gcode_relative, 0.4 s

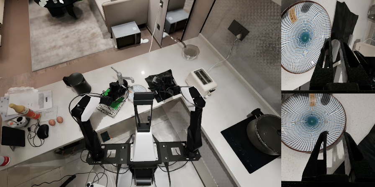R 436 -66 122, 37 77 -52, 89 -46 -4, 19. L 421 117 138, 68 -47 -57, 38 -44 81, 10. Camera -96 26 1042, 46 -1 -89, -2 -100 0

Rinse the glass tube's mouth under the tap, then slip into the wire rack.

T1 G91 G1 X19.1 Y-55.4 Z-3.6 A-4.4 B4.0 C-9.7 S22.2
T2 G91 G1 X-1.4 Y2.1 Z-0.6 A-21.2 B20.1 C16.9 S0.0
